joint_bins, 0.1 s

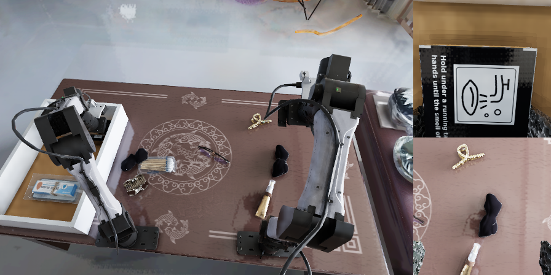R joints -13 77 100 -83 -6 -12, 281 -277 313, 49 -1 -87, -2 -100 0, 94. L joints 29 122 90 -45 7 30, 402 432 24, 24 -1 -97, -3 -100 0, 72. Camera -158 -44 858, 55 3 -83, 5 -100 -1

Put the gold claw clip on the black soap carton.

128 128 128 128 128 128 255 128 128 129 128 128 128 197
